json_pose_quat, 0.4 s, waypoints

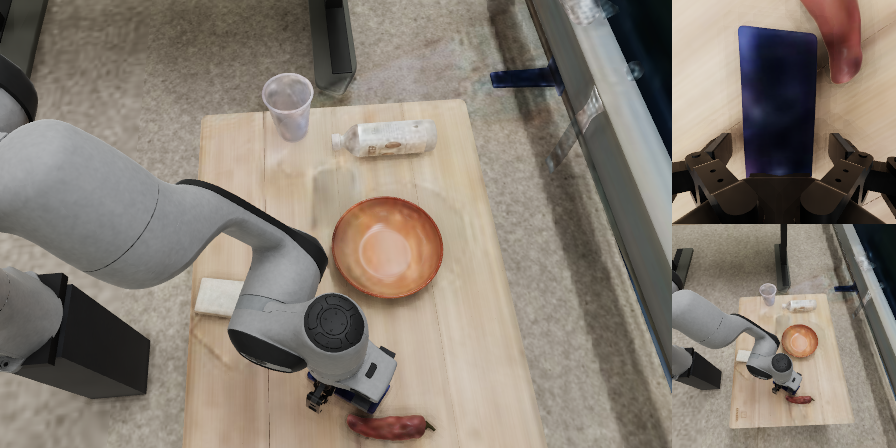R 561 -144 20, 0 0 -100, -56 -83 0, 85. Camera 558 -309 931, 3 45 -89, 100 -8 -1
{"arm": {"position": [0.561, -0.144, 0.020], "rotation": [0.000, -0.956, 0.294, 0.003], "gripper": 0.085}}

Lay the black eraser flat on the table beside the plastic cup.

{"arm": {"position": [0.563, -0.144, 0.017], "rotation": [-0.004, -0.956, 0.294, 0.001], "gripper": 0.041}}
